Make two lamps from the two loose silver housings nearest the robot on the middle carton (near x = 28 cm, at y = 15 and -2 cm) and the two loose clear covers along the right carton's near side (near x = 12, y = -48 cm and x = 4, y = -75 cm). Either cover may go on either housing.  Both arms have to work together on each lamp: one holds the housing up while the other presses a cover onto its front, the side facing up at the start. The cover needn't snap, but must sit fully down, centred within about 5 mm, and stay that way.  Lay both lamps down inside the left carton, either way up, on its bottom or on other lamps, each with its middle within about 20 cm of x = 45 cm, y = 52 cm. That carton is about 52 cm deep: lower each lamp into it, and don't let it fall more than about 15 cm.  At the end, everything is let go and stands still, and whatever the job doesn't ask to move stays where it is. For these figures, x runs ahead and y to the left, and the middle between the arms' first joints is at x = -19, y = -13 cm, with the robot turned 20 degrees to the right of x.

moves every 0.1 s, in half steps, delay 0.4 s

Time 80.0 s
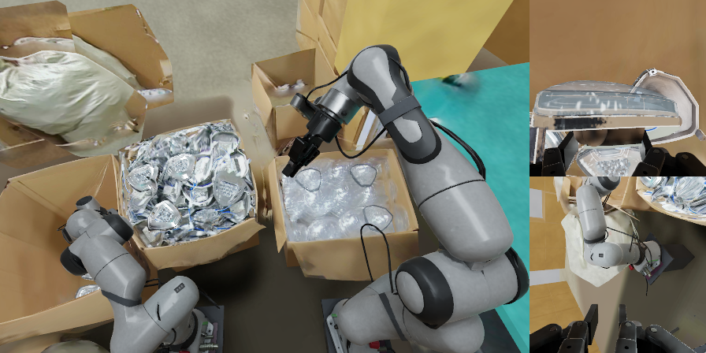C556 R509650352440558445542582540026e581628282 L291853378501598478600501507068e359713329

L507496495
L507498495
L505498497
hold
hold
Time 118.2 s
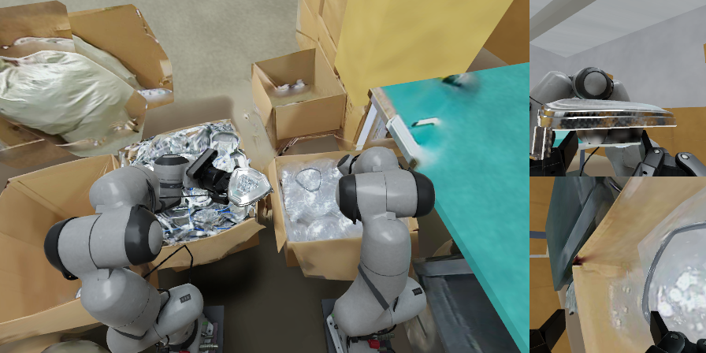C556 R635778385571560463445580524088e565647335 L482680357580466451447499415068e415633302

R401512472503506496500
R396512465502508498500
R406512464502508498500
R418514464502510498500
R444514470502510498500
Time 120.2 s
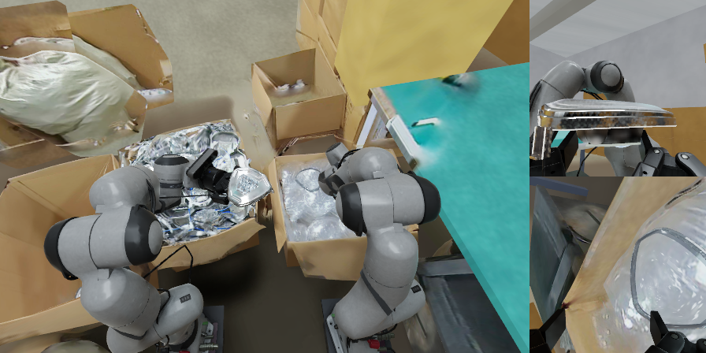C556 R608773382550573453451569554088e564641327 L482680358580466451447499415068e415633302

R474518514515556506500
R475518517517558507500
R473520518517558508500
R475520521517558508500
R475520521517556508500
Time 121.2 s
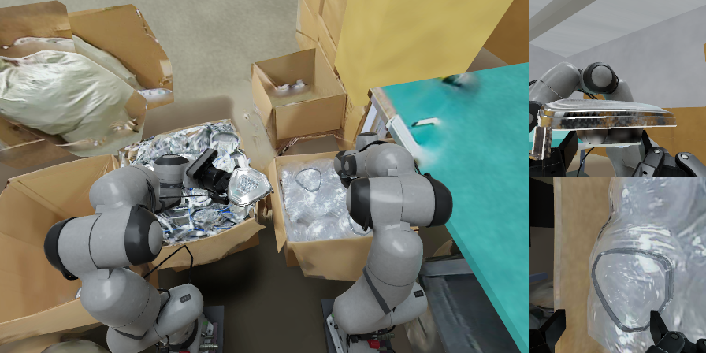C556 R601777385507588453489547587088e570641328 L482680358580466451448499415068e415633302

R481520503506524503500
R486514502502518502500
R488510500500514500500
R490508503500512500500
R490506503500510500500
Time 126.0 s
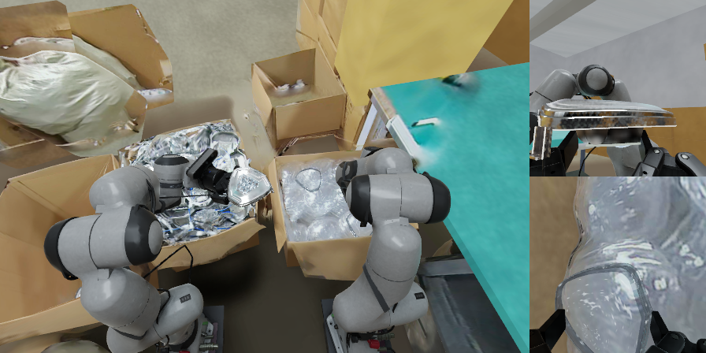C556 R596791381499591458500542591088e571643331 L482680358580466451448499415068e415633302

R500500500500500500500
hold
hold
hold
R499498492
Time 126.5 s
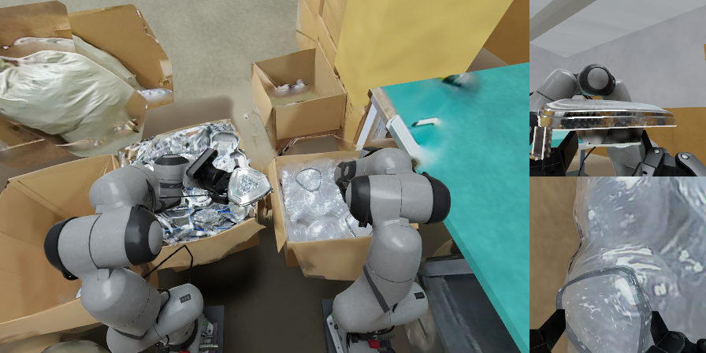C556 R594791381499591458500542591088e570643330 L482680358580466451448499415068e415633302

R498496488
R495496481
R493496479
R489496480
R483496479
R479496481
R479496481
R480496481
R482496481
R484496482
R486496482
R490496482
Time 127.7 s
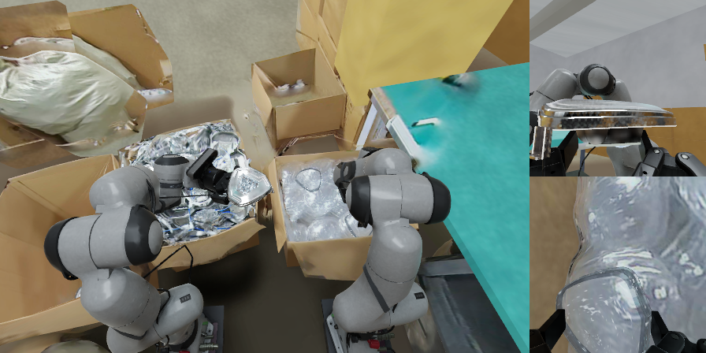C556 R593791380499591458500542591088e570642330 L482680358580466451448499415068e415633302

R494496483
R498496484
R502496484
R504498484
R504498484
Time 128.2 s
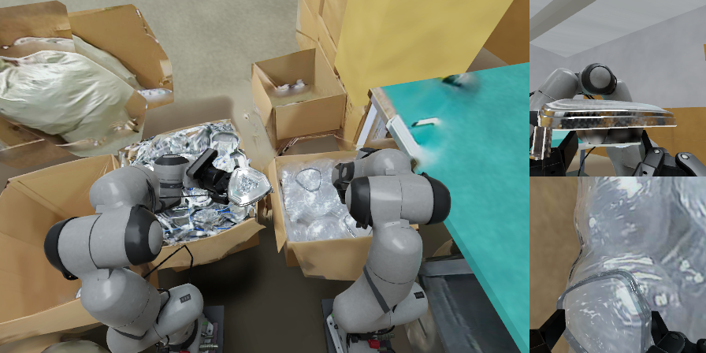C556 R591791380499591459500541591088e570642329 L482680358580466451448499415068e415633302

R504498484
R514488488484502500500
R522476489472502500500
R522460487460502500500
R524450485452502499500
R525450483448500499500
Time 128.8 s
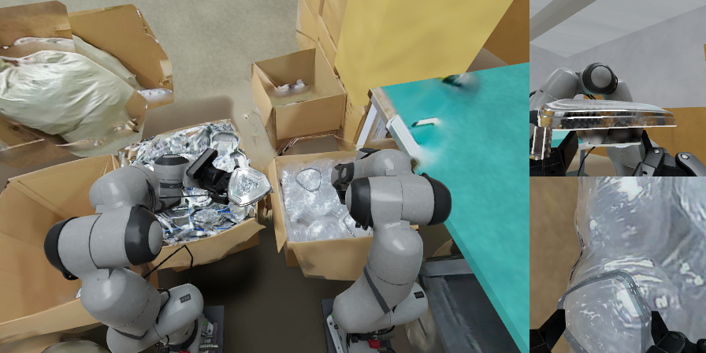C556 R591791380499591460500540591088e570642329 L482680358580466451448499415068e415633302

R527450482446498496500
R530454490450496497500
R532456505456496496500
R531462512462496497500
R530466516464494497500
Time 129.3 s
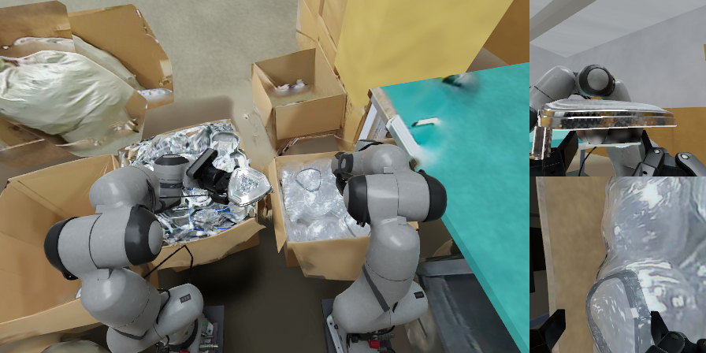C556 R590780375497578437500563578088e569645334 L482680358580466451448499415068e415633302

R527478520474494496500
R527488522484494498500
R525494522490494499500
R524494518492494499500
R522494517494496499500
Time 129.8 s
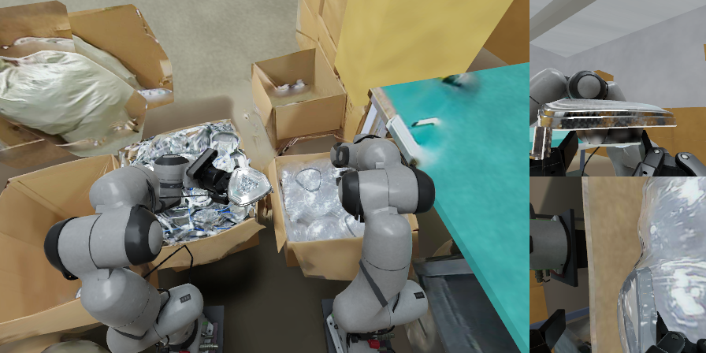C556 R591774374497564423500577564088e568651340 L482680358580466451448499415068e415633302

R522494517494496499500
R520496517
R514498516
R507500511
R499500506
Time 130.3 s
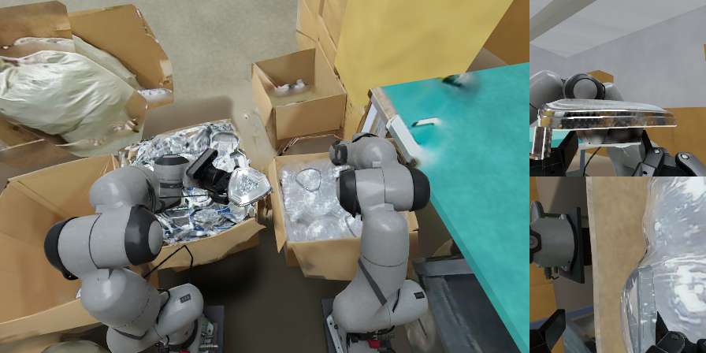C556 R593773375499562421501579562088e568653343 L482680358580466451448499415068e415633302

R496500501
R496498499
hold
hold
hold
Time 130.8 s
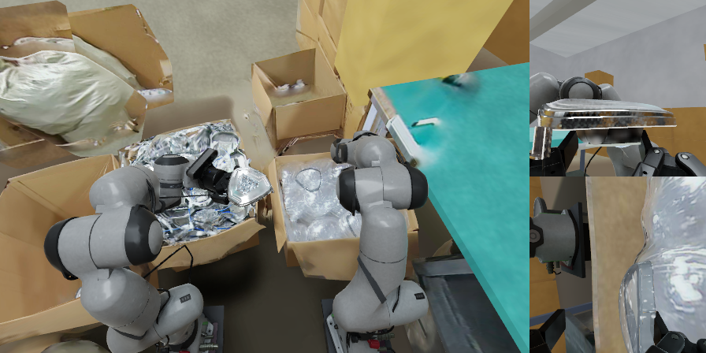C556 R594773377499561421500579561088e568655344 L482680358580466451448499415068e415633302

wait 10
R501500496500500500460
R501500496500500500460
R500502498500500500460
R500502500502500500460
R500502500502500500460
R502502502502500500460
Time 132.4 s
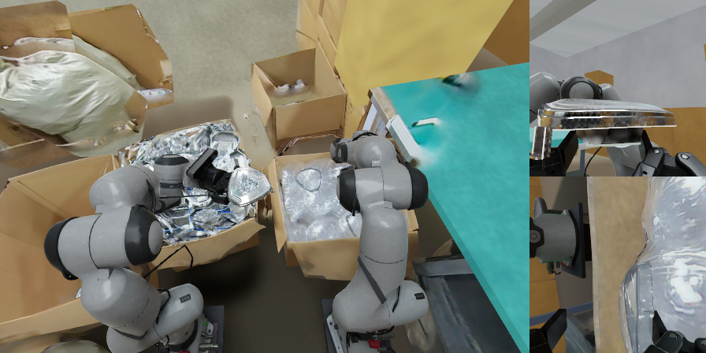C556 R594773376499561421500579561076e568655344 L482680358580466451448499415068e415633302

R502502502502500500460
R501504504502500500464
R499504504502500500474
R499504504502500500484
R499504504502500500488
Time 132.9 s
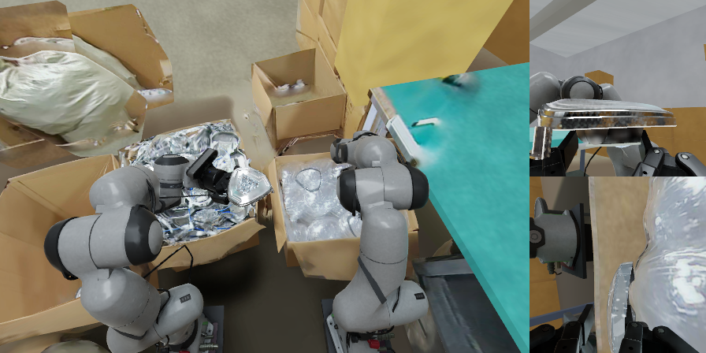C556 R594773376499561421500579561026e568654344 L482680358580466451448499415068e415633302

R499504504502500500488
R499504504502500500488
R499504504
R499504504
R499504504
R500504502
R500504502
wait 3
R487486504
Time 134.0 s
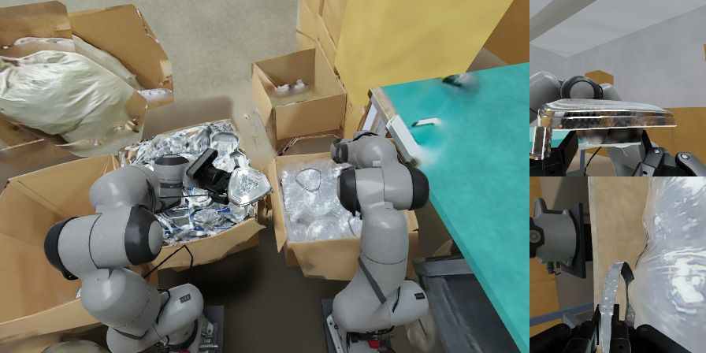C556 R594773376499562421500579562013e568654343 L482680358580466451448499415068e415633302

R477468507
R458438514
R441410518
R423378517496502499490
R411356514492506499490
R408344505488510498490
R411342497486514500490
R418342492482518499490
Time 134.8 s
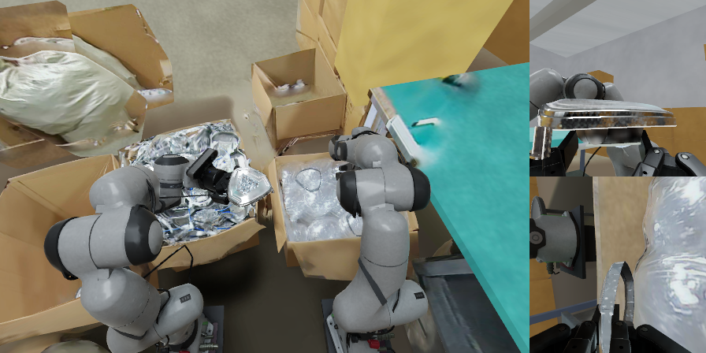C556 R589766379500564423498577564013e567651340 L482680358580466451448499415068e415633302

R423344487480520499490
R423344485480520499490
R423344485480518499490
R421342487478518499490
R421340487478518499490
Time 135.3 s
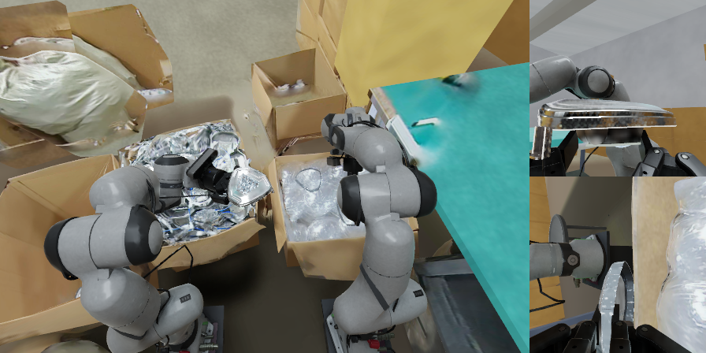C556 R574738380494560420500580560013e566645333 L482680358580466451448499415068e415633302

R421340487478518497490
R423342487478516497490
R425342487478516497490
R427342488478516499490
R427340488478514499490
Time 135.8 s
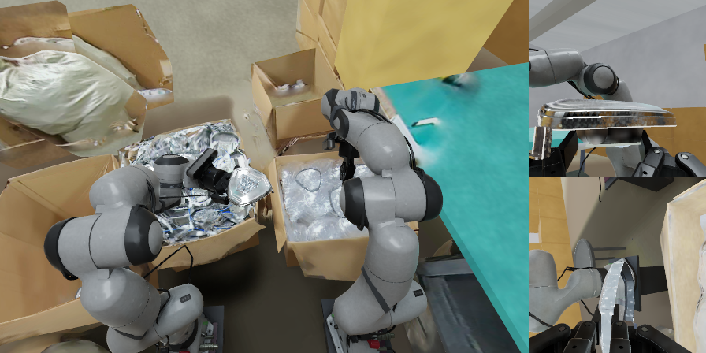C556 R561712378484553417505584553013e566643330 L482680358580466451448499415068e415633302

R431340488478514497490
R433340488478514497490
R437342491478514497490
R433348488478514497490
R429356488478512497490
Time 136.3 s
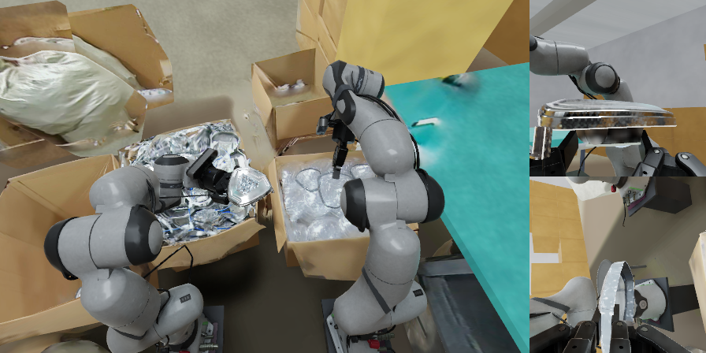C556 R549689377475547415507588546013e567642329 L482680358580466451448499415068e415633302

R427384486478510497490
R428410482478508497490
R428430478479506495490
R450452479482500495490
R443466474484500496490
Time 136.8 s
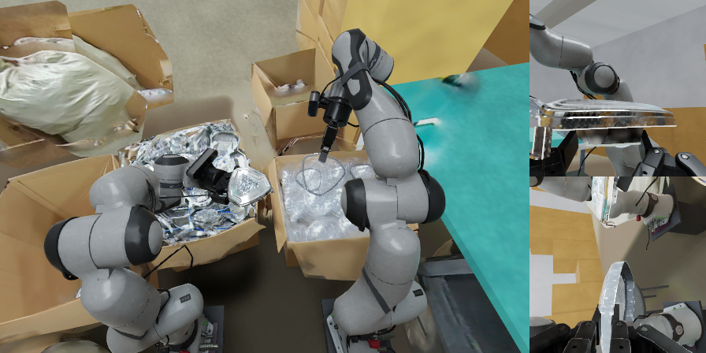C556 R532662375462539416510592538013e566642329 L482680358580466451448499415068e415633302

R432474470484502496490
R414476467484506498490
R432480468484504498490
R430484464484504500490
R427488461484506500490
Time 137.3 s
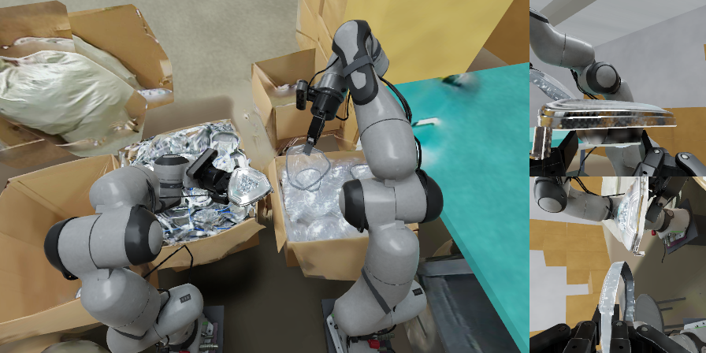C556 R520655374458533416511594532013e565641328 L482680358580466451448499415068e415633302

R415490460484508500490
R435488462484504500490
R431488460484504500490
R433488462484504500490
R432490464486504500490
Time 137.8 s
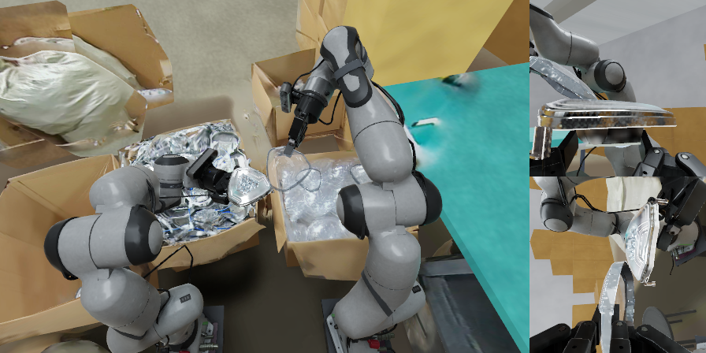C556 R507655372454530416510595528013e563640324 L482680358580466451448499415068e415633302

R438490465486504500490
R454488467486502498490
R464488471488502498490
R469486473488500498490
R473486476488500498490
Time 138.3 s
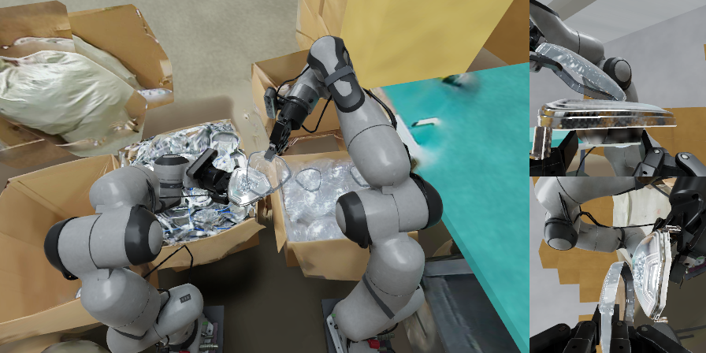C556 R493656368449525417509597523013e561637320 L482680358580466451448499415068e415633302

R475486476488500498490
R477488477490498499490
R477488477490498497490
R477488477490498497490
R479486477490498497490
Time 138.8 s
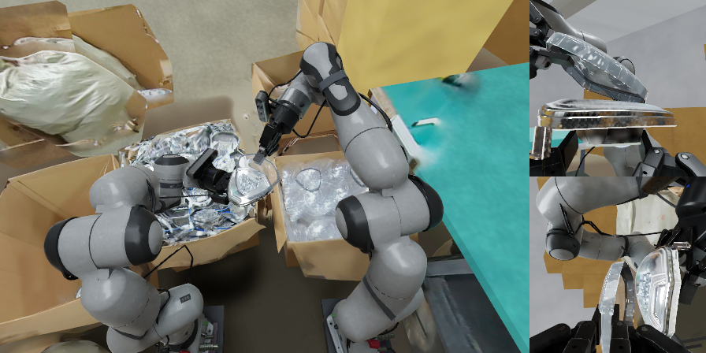C556 R488656367447523418509597521013e561637318 L482680358580466451448499415068e415633302

R487486480490498497490
R493486481492498497490
R496486483492498497490
R496486483492496499490
R499486482492496497490
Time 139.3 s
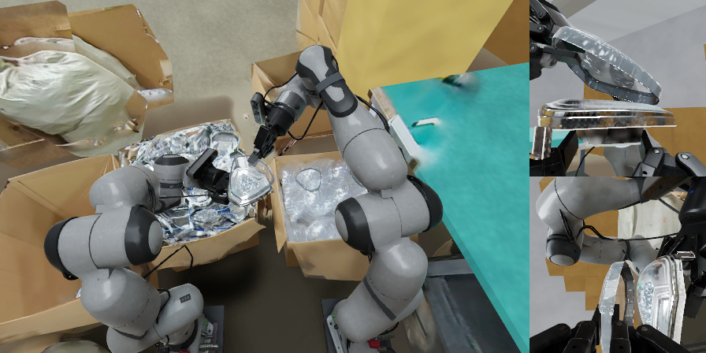C556 R484656366447522418509598520013e560636317 L482680358580466451448499415068e415633302

R498488484492496497490
R502492486494496499490
R503494490
R507496495
R506498499
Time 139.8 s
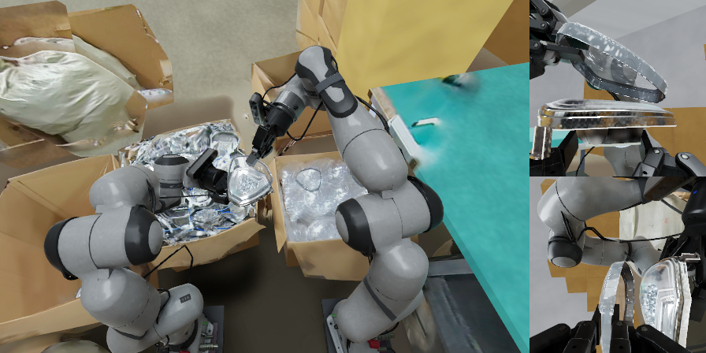C556 R483655365446521418510598518013e560636317 L482680358580466451448499415068e415633302

R504498501
R504500503
R504500503
R501500504
R501500504
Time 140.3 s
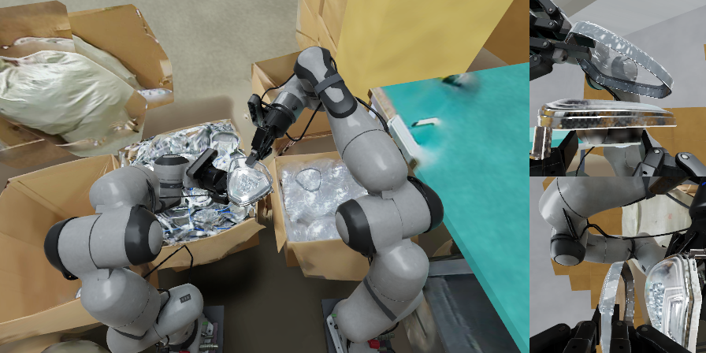C556 R484654363448519417510598516013e560636317 L482680358580466451448499415068e415633302

R501500504
R501500504
R501502504
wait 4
R495514505492500501490
R492524511484500502490
R492524511484500502490
R492530513482500501490
R492528511482500499490
R493524509482500499490
R495518505486500500490
R495516503490500501490
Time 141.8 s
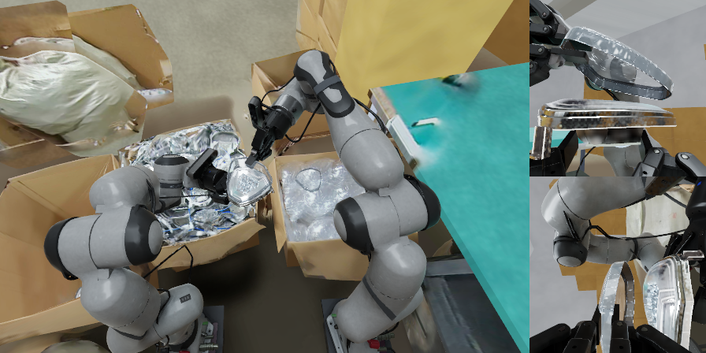C556 R483657365447513416509599510013e559637319 L482680358580466451448499415068e415633302

R498514500
R498512498
R498512498
R498514498
R498514498
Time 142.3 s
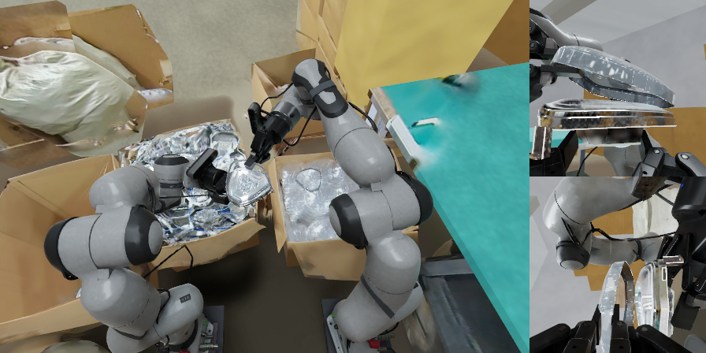C556 R482661367447507415509600503013e558639322 L482680358580466451448499415068e415633302

R498512498
R498510498
R498508498
R498506498
R498506498
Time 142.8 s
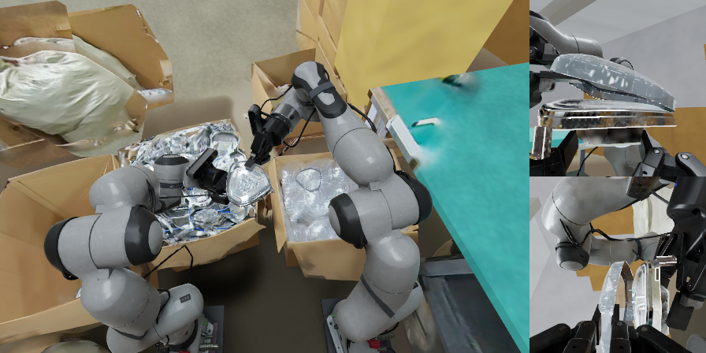C556 R482662367447506415509600501013e558639322 L482680358580466451448499415068e415633302

R498506498
R498506498
R500504498
hold
hold
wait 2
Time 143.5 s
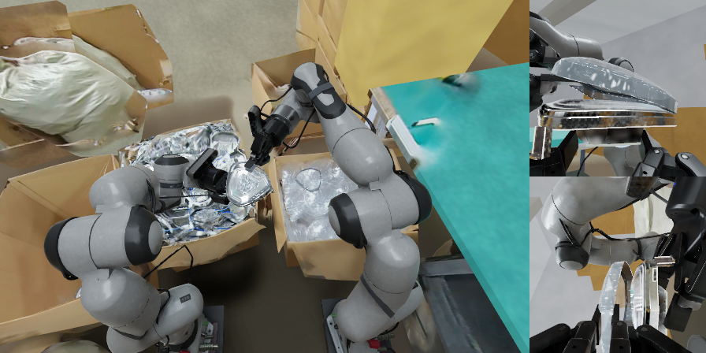C556 R482663366447505415508600501013e558639322 L482680358580466451448499415068e415633302

hold
hold
hold
hold
hold
R506500513502502500514
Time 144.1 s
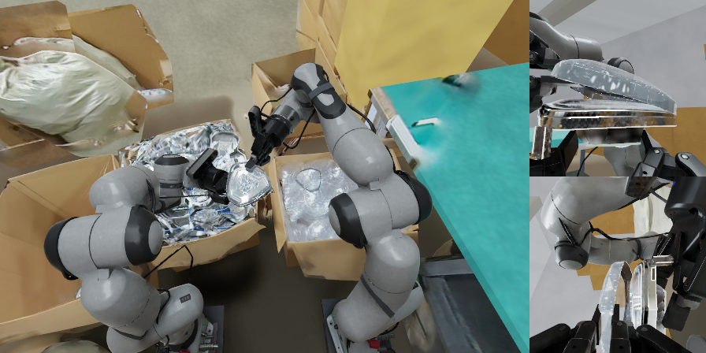C556 R482663366447505415508600501013e558639322 L482680358580466451448499415068e415633302

R516500527502500500513
R525502540502500500513
R529502549500500498506
R531504553
R533506553498494500500
R525504538498492500500
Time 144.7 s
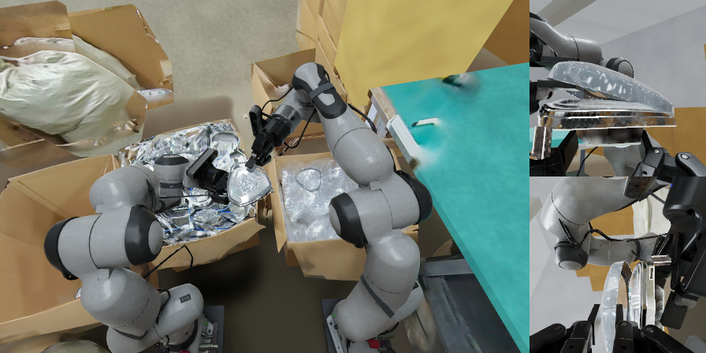C556 R484663369445506416508600502026e558640324 L482680358580466451448499415068e415633302

R516502527496492499500
R508478513496492499500
R505454507496492499500
R495434489507494495500
R490426474516494488500
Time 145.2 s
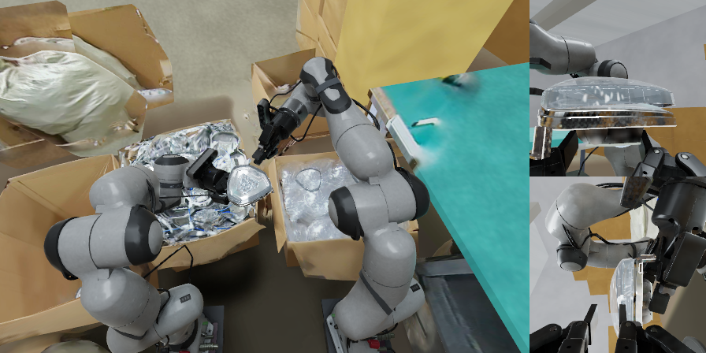C556 R488665376445507417509600503026e559642327 L482680358580466451448499415068e415633302

R482442453527496484500
R475462436535496479500
R468482427540498475500
R466492426540500475500
R474498444529500482500
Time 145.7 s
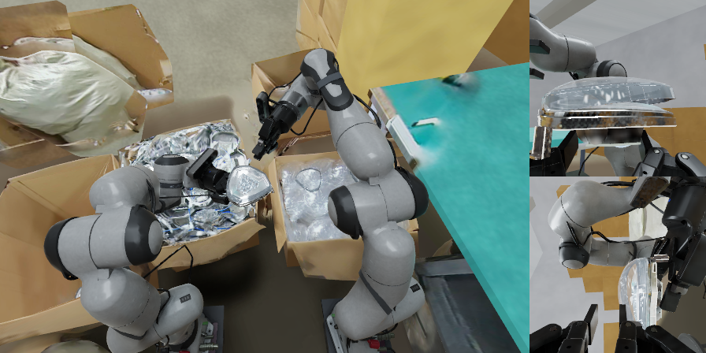C556 R487657373447517417511599513026e559640324 L482680358580466451448499415068e415633302

R479502451524502485500
R484506457518502488500
R485510462516502488500
R487508464514502490500
R490506470511502493500
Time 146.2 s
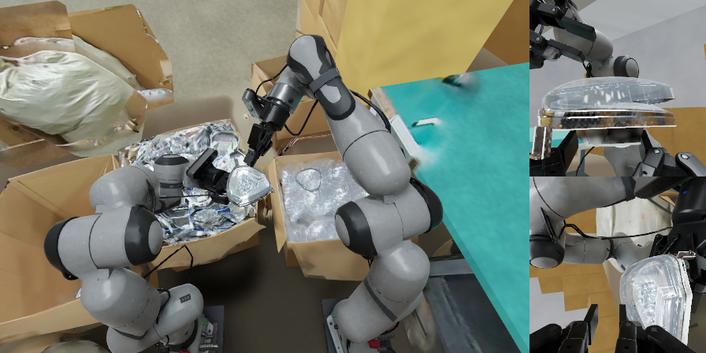C556 R482654363452541423522591535026e560635314 L482680358580466451448499415068e415633302

R492504475509502493500
R492504475507502493500
R492504475509502493500
R490504474509502493500
R489502476507502493500
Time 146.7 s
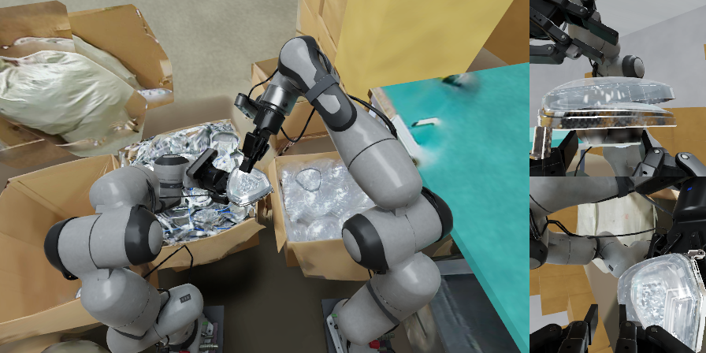C556 R480655358454552428526586545026e562632308 L482680358580466451448499415068e415633302

R493502481503504494500
R496502487
R497504492
R497504492496504497500
R497502493
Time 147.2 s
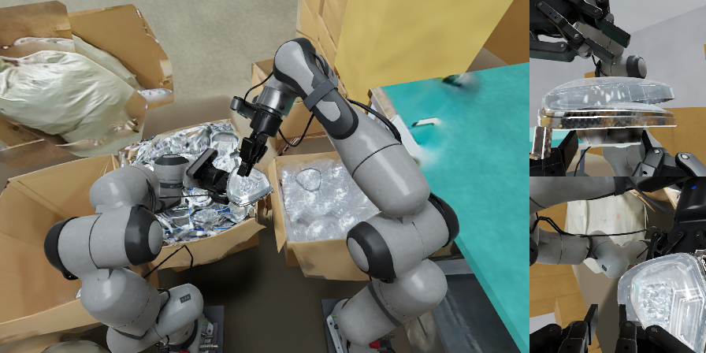C556 R479655355456558431528582551026e563631304 L482680358580466451448499415068e415633302

R497502493
R497498495
R498498498
hold
hold
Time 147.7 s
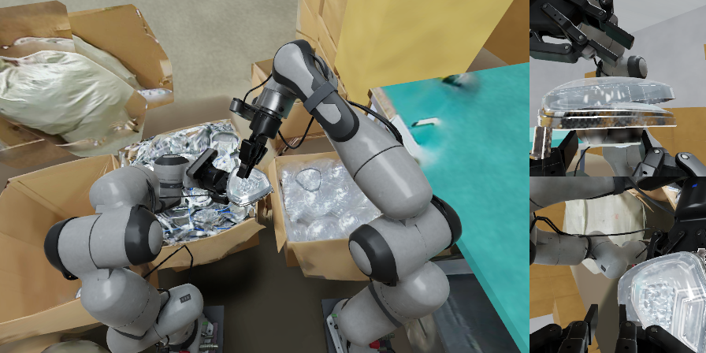C556 R479656354456558431529582550026e563631303 L482680358580466451448499415068e415633302

hold
hold
hold
hold
R498518500
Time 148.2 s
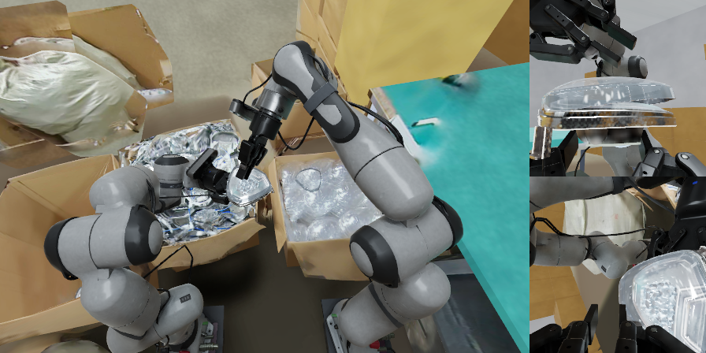C556 R479656354456558431530582549026e564631302 L482680358580466451448499415068e415633302

R498536500
R500536500
R502538498
R504538499
R506538499504496503500
R507536497506496503500
R508536499506496501500
R508530499506496501500
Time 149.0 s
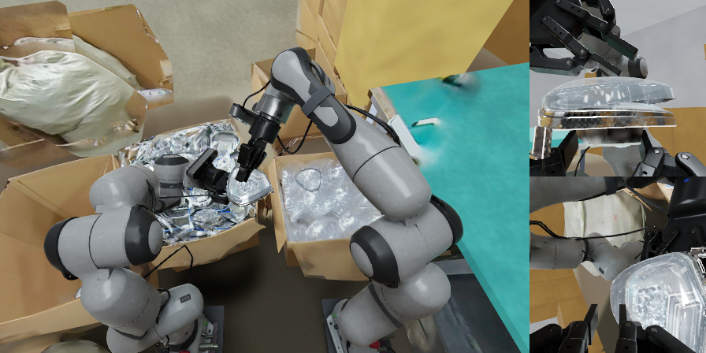C556 R478661354455556431531583547026e564630302 L482680358580466451448499415068e415633302

R508532499506494501500
R508536501506494501500
R508540501506494501500
R508546501506494499500
R508544501506494499500 L500494502
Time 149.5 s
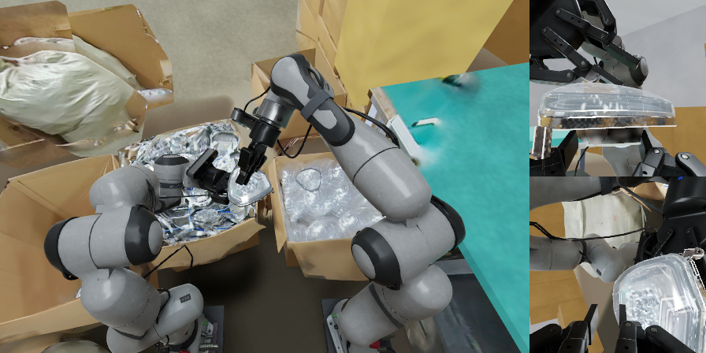C556 R478663354454556431531583546026e564630301 L482680358580466451448499415068e415633302

R508542501504494499500 L500494502
R508542501504494499500 L500492502
R508542501504494499500 L500492502
R508540503504494499500 L500492502
R508540503505494497500 L500492502
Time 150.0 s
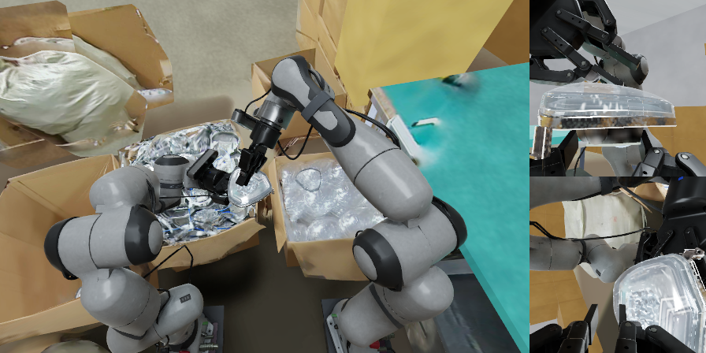C556 R478664354453556431530583547026e565630301 L482681357580467451448499415068e415633302

R508540503505494497500 L500492502
R508540503505494497500 L500492502
R508540503505494497500 L500492502
R508516503505494497500 L500492502
R508492503505494497500 L500492502
R532466501505500497500 L498492500
R559444498503506496500 L498498500
R588448494501512496500 L498508498
R606454493501516496500 L500518498499500508490
R609468489501516496500 L503520496499500508490
R605478483499516496500 L503520496499500508490
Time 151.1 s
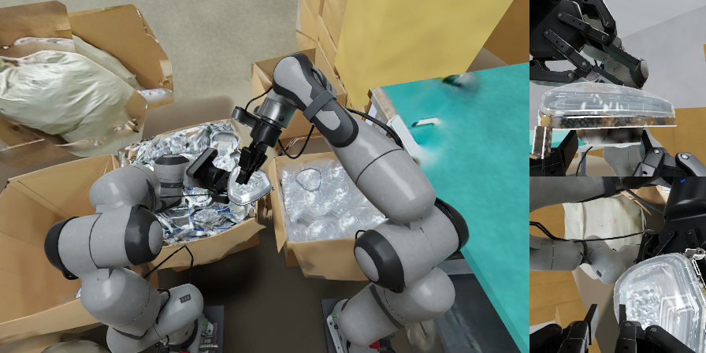C556 R480659354452557433531582548026e567629298 L482677358579464450447502415068e415633302

R594484479499516496500 L503520496499500506490
R582490477498514498500 L503520496499500506490
R570492480498510498500 L500516498
R553496481499506496500 L500510498
R545498484499504496500 L500504500
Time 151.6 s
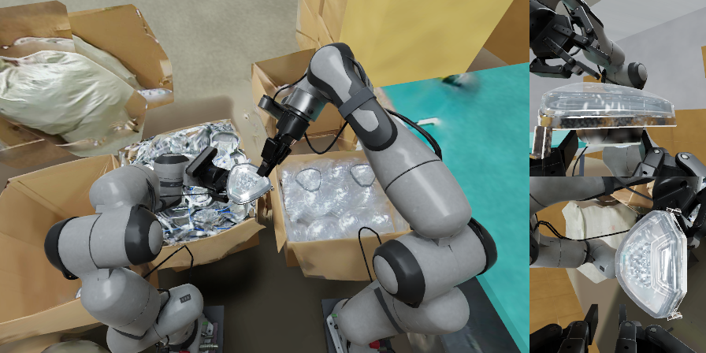C556 R496653354445557440536582545026e574628291 L482678358579465450447500415068e415633302

R538500487499504496500
R536500489499504496500
R536500491499504496500
R536498491
R533498493
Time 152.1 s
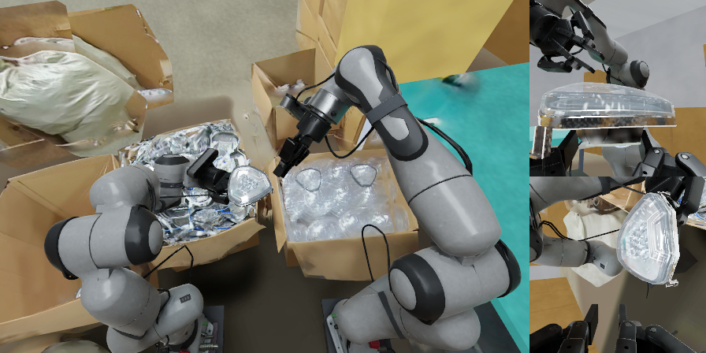C556 R504651353440557444539582542026e579628284 L482680358580466451447499415068e415633302

R533498493499502496500
R529500492
R523500491
R520502491499498494500
R518502490499498494500
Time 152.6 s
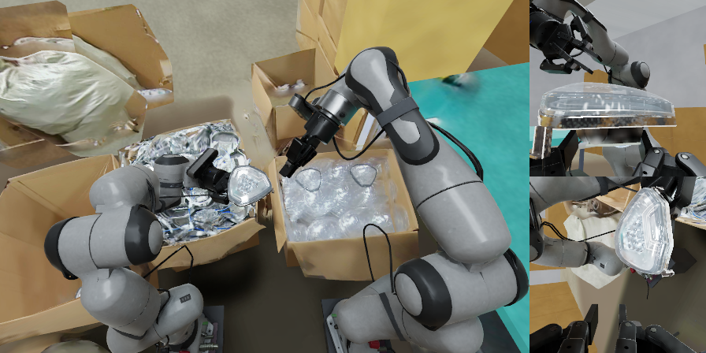C556 R508650352438557446540582540026e581628281 L482680358580466451447499415068e415633302

R515502492499498494500
R515502492499498494500
R511500493
R507500497
hold
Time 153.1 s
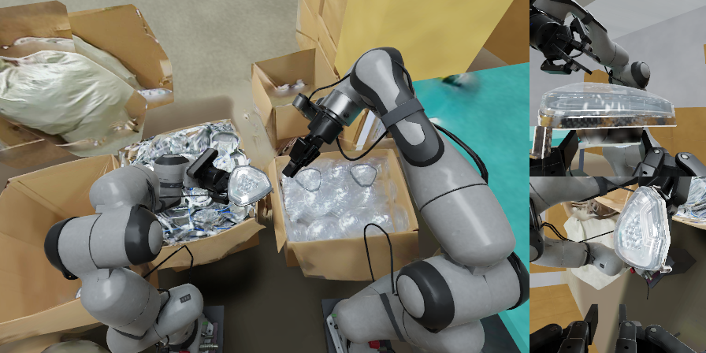C556 R510650352438557446541582540026e581629280 L482680358580466451447499415068e415633302

hold
hold
R499498504
R499498504
hold
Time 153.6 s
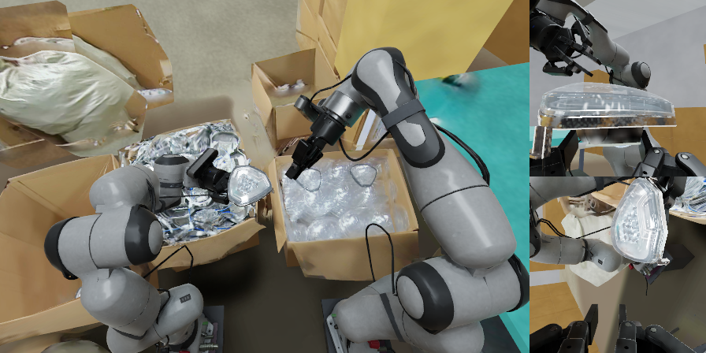C556 R511651351439558445542582540026e581629280 L482680358580466451447499415068e415633302

hold
hold
hold
hold
L498500502e500500500
